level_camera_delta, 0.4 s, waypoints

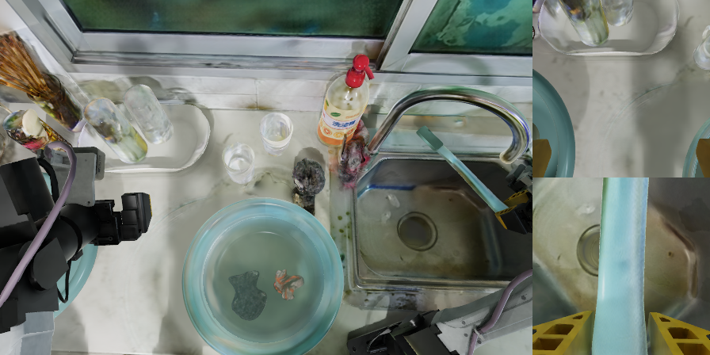R 538 742 209, -40 89 23, 72 14 68, 35. L -252 515 155, -2 83 56, 100 0 4, 93. Camera 768, 0 93 36, 100 0 0

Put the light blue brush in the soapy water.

R507470510511499494495 L500500500499499500501
